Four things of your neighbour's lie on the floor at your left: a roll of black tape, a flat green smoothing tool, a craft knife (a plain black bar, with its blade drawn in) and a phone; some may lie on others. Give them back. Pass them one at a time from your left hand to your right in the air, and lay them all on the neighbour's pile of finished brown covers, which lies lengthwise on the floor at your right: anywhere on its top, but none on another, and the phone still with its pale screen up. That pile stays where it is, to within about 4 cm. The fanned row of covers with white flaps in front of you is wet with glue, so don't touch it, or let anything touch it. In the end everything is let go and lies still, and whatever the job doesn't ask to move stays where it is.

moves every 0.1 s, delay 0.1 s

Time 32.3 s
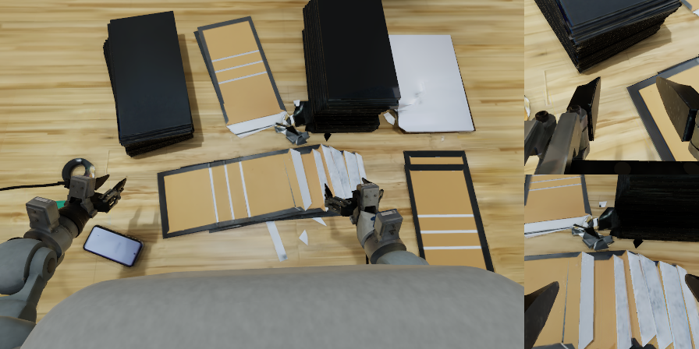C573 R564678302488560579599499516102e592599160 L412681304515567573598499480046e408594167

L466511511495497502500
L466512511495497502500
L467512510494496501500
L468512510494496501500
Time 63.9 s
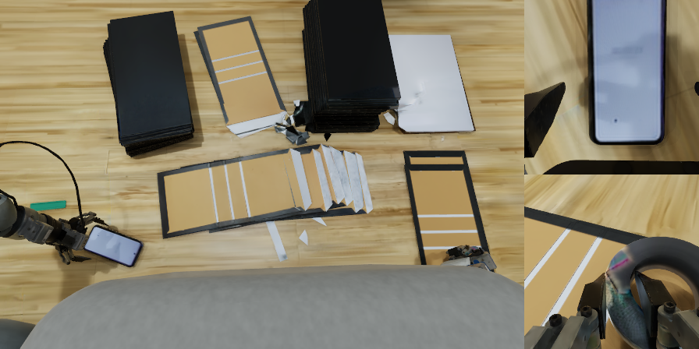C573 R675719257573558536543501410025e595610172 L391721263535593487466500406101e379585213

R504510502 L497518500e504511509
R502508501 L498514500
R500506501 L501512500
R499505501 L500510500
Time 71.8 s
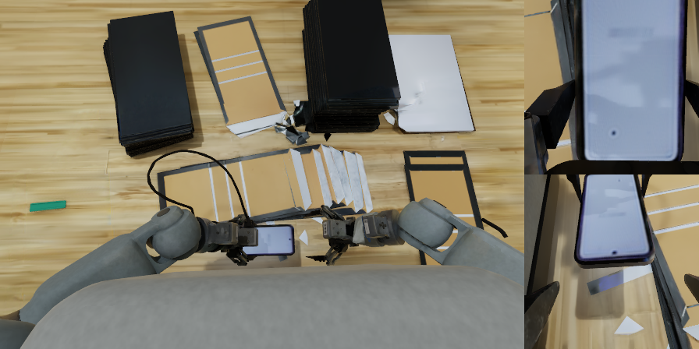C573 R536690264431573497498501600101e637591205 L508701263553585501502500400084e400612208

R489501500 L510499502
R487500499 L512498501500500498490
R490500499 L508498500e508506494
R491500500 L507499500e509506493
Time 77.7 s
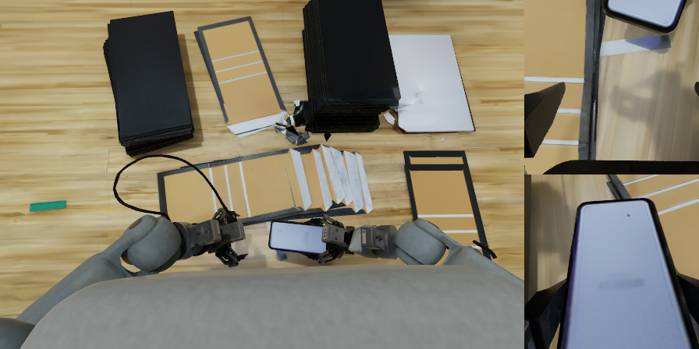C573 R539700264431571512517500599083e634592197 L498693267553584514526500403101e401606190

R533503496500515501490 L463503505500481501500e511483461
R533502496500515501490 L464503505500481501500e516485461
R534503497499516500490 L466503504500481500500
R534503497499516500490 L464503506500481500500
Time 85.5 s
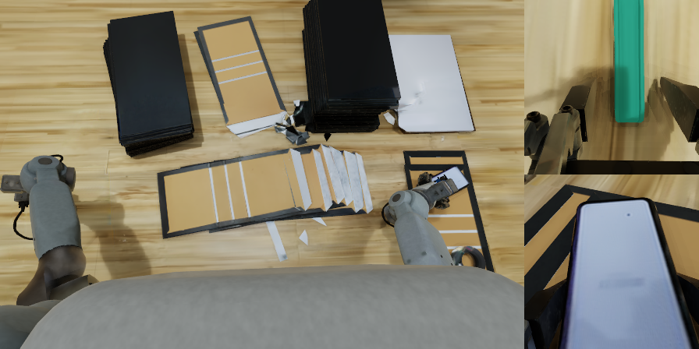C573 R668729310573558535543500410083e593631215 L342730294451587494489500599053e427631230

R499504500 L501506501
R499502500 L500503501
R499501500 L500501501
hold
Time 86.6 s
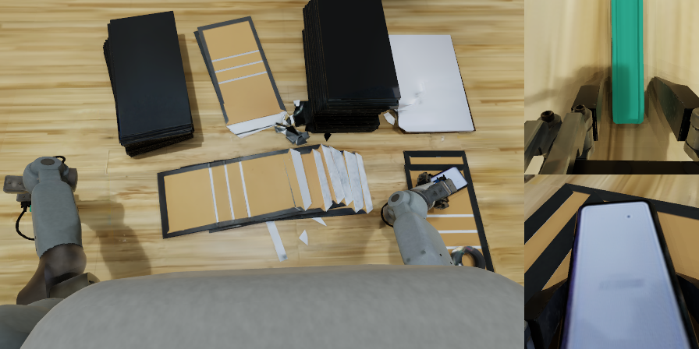C573 R668730311574558536543501410090e593631216 L342732294451587495489500599033e427630230

R501501498499500500506 L500500499500500500477
L500500499500500500476
L500500500500500500476
hold
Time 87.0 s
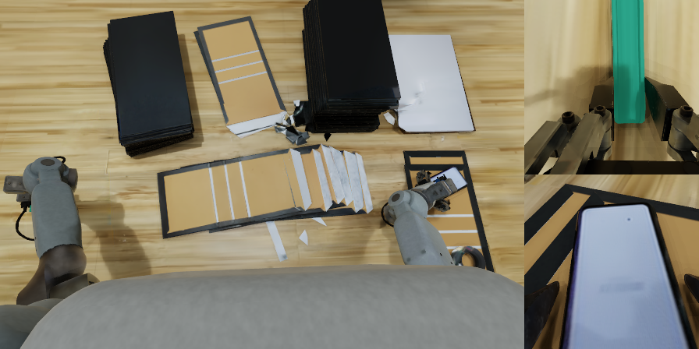C573 R668730311574558535543500410101e593631215 L342732294451587495489500599025e427630230

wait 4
R499496500 L500496500
R498493500 L500493500
R497483500 L500484500
R496475498 L501477499
R495469498501499500500 L503473499501503501490
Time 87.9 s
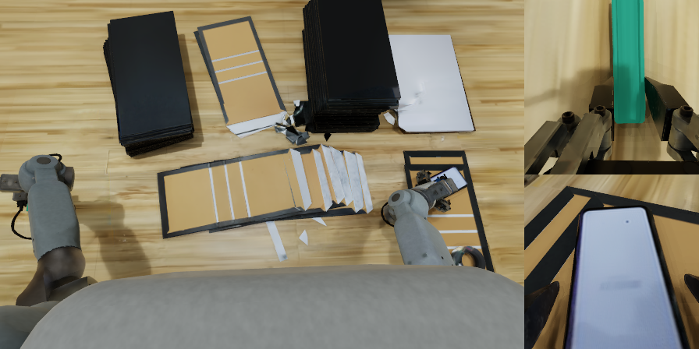C573 R666726310574558535543499410101e593630212 L342727294451587494489500599025e428631228

R492469498501497500500 L505473498501505501490
R489474496501493500500 L511481493500510500490
R486479493501491500500 L514486492500515500490
R484486490500489501500 L519492488500518500490
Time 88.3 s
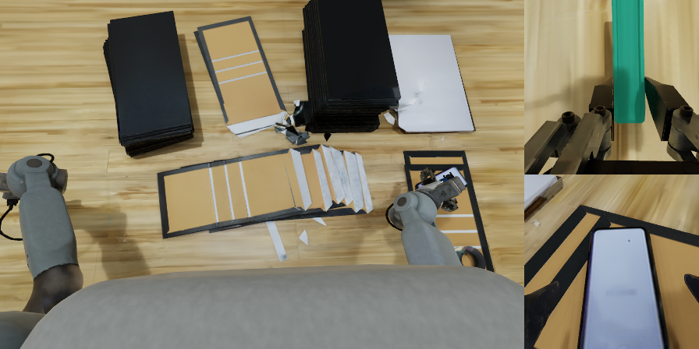C573 R663716308571558540548500413101e596626202 L344718293450587500500500600025e429631218

R482489491500487501500 L521495488500519500490
R482490490500486500500 L522497487500520500490
R481491489500486500500 L521496487500520501490e484479451
R481490489500486500500 L519495486499520501490e478474453
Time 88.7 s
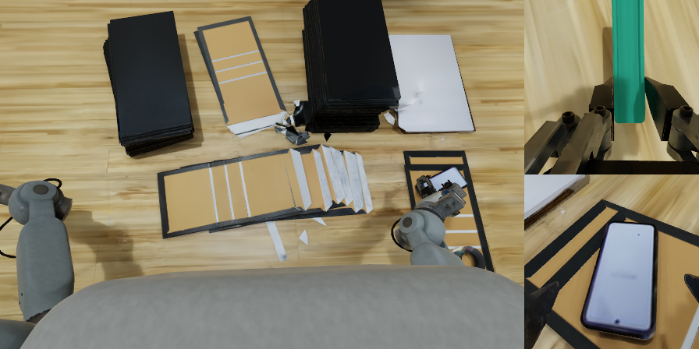C573 R656712305562558552563501423101e601619190 L353716289452587515527499596025e427627200

R481490489500486500500 L521496486499521501490
R481491489500487500500 L522497486500520500490
R481491489499487500500 L522497484499520500490
R481491490499486500500 L521496485499520501490e473463469
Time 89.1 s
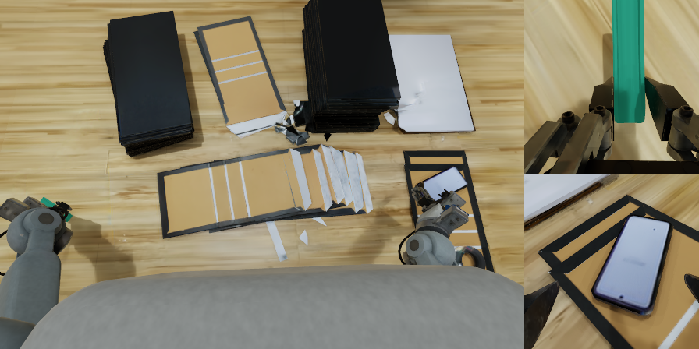C573 R648708301551559563577501436101e606610180 L360714284458586528554499584025e420617183

R481490490500486500500 L522497485499520500490e470460474
R481491489500486500500 L523498484499521500490
R481491489500486500500 L522498484499520500490
R481491489499487500500 L522498484499519500490
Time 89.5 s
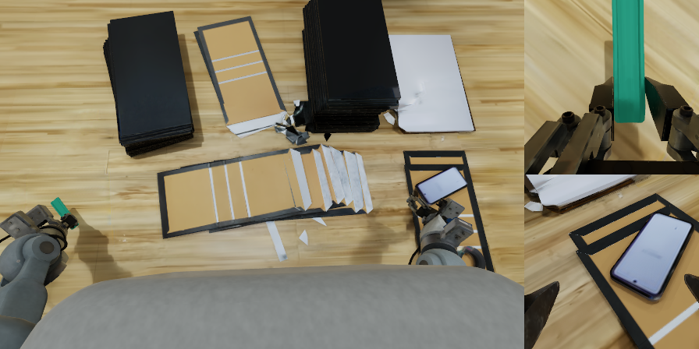C573 R640705297538559572588501453101e612601175 L369712280467586539576499565025e410602173

R481491489499487500500 L521497485499520500490
R481490490500486500500 L521498484499520500490
R483491489500486500500 L521498484499520500490
R483491489500487500500 L522498484499520500490
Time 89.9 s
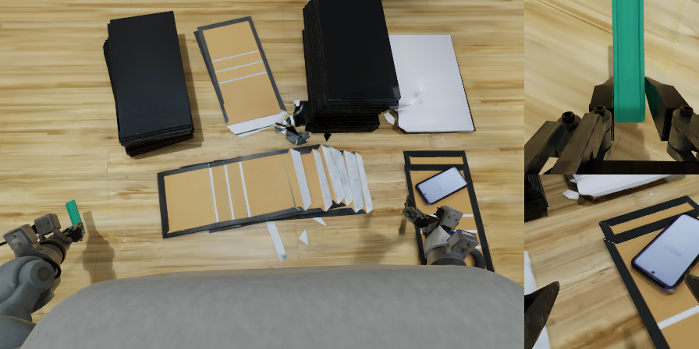C573 R632701293523559577596501471101e617592172 L377711275479586547591500541025e402590169

R482491490500487500500e509481495 L521498484500519500490
R481491490499486500500 L521498484500519500490
R483490489499487499500 L522499483499519500490
R482490490500487499500 L521498484499520500490
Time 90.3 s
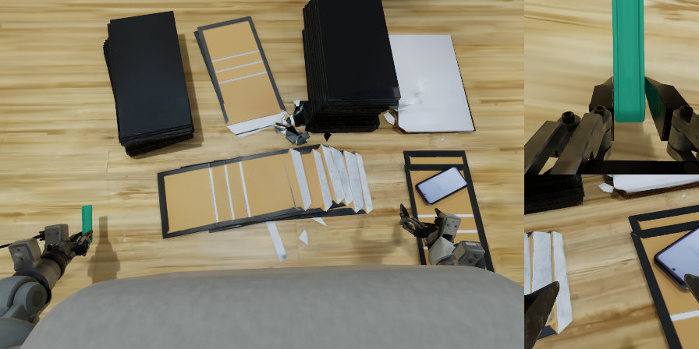C573 R625698289508560580599501490101e622584170 L385709270493585552599500513025e396579169

R480491490500486500500 L522498485499520500490
R481492490500486500500 L520498484499519500490
R482493491500487500500 L520498483499519500490
R480496492499487500500 L520498483499519500490
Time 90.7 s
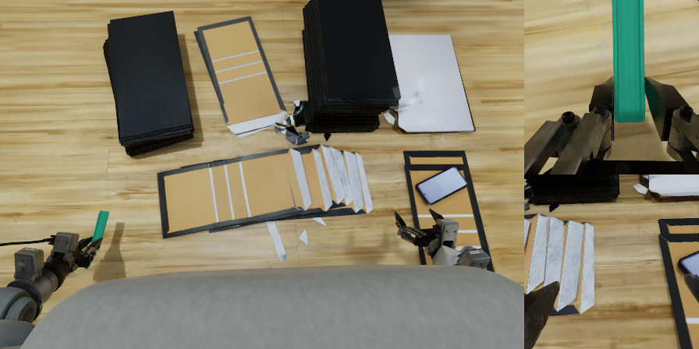C573 R617695285492560580600500509101e626577172 L394708265508585552599500484025e390571172

R479497494499486500500 L520498484499519500490
R477497494500486500500 L520498484499520500490
R477499493500487500500 L519498484499520500490
R478500492499487500500 L519498484499519500490
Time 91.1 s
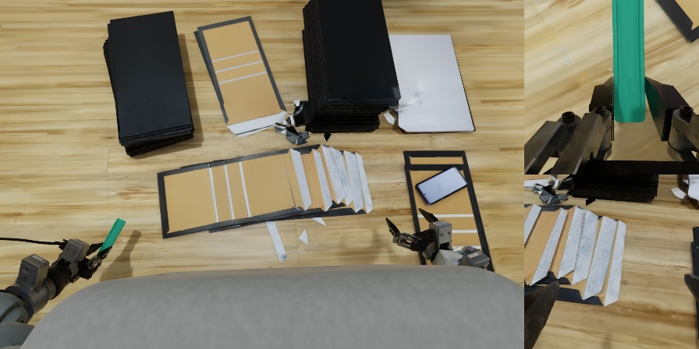C573 R608693282477560577596500528101e630573175 L403706260522585547590501457025e385565177

R478500493499486500500 L519498484499519500490
R478500494500486500500 L521498485499519499490
R479500494500487500500 L522497486500518499490
R479499494500487500500 L526497490500516500490
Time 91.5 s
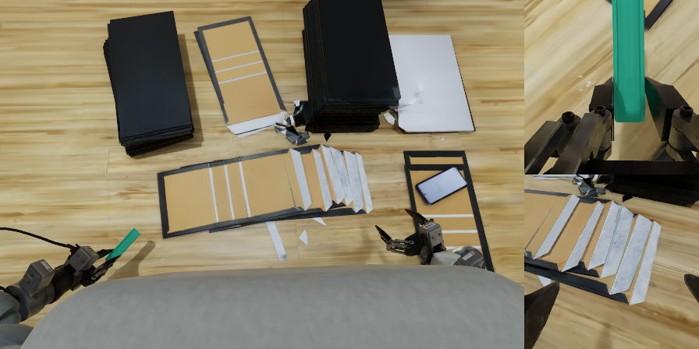C573 R599693279463560571589501546101e634571179 L410705255534585539575501433025e381561184

R478499494500487500500 L530498492499513499490
R478499494500487500500 L535497499500510499490
R478499495500486500500 L536498502500508499490
R478498495500486500500 L539497505500508499490
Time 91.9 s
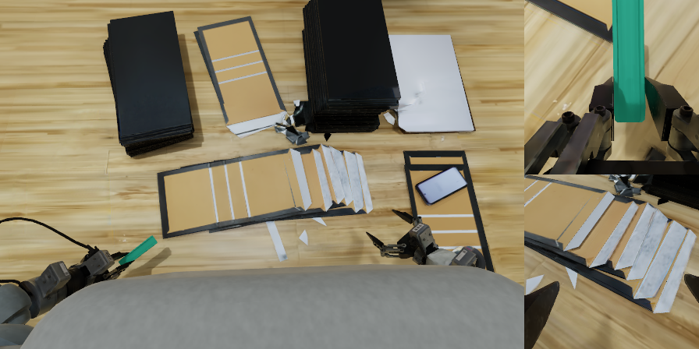C573 R590693277450560562578500562101e637571184 L422704253541586532562500421025e378560188

R478498495500487500500e504502509 L538498506500507499490e501512502
R477499495500487500500e503504508 L540497506501507499490e503514500
R477498496500486500500 L540497505501507499490
R477498496500486500500 L540497506501507499490
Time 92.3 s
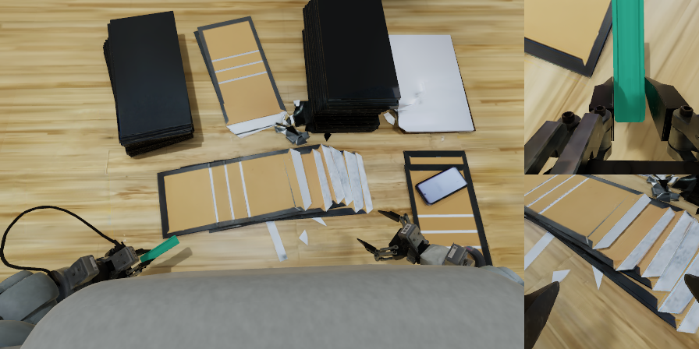C573 R581693274439561551565500576101e639572188 L436704254544586528553500415025e379564189

R477498496500487500500 L540497506500507498490
R476498495500487500500 L540497505500507498490
R476497495500486500500 L539497506501507499490
R476497495500486500500 L540496505500507499490
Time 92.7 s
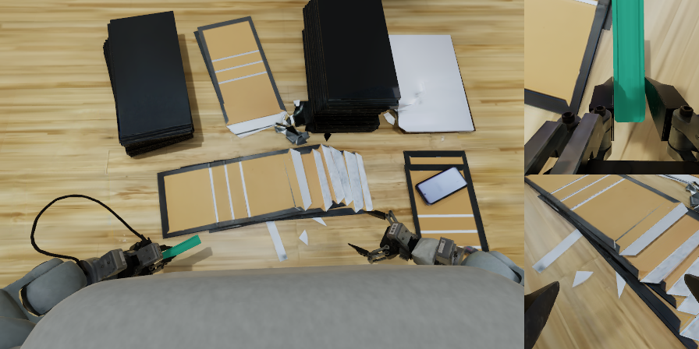C573 R572693271431561538549501587101e641573193 L451704256547585523544500410025e380571191

R477498496500486500500 L540496506500506498490
R477498496500487500500 L540496507501506498490
R477497496500487500500 L540497505501507499490
R477497495500486500500 L540497505500507499490
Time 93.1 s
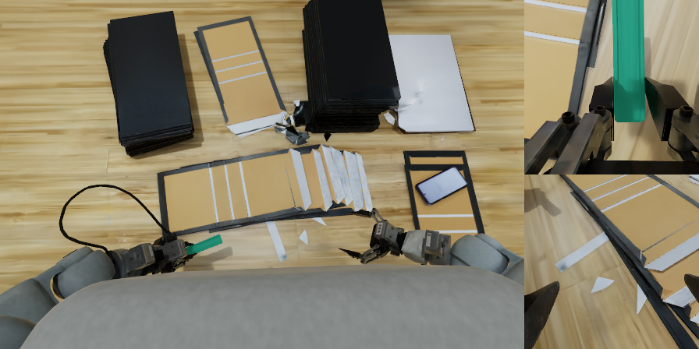C573 R563693269425562524531501595101e641577198 L466703258549585518535500406025e383581191

R477497496501486500500 L540496506500507499490
R477497497501487500500 L539496507501507499490
R476497496500487500500 L540496506501507498490
R476498497500488500500 L540497505500507498490
